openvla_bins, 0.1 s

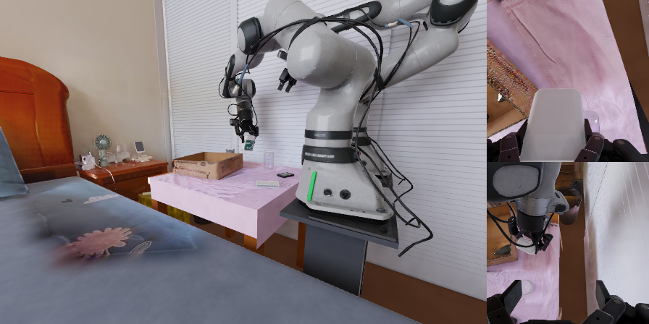R 210 -375 1065, -38 81 45, 59 -17 79, 89. L 28 -108 1088, 11 96 -26, 87 3 48, 64. Camera 234, 0 -98 -19

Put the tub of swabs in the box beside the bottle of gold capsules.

128 128 128 128 128 128 255 128 127 128 129 128 129 68
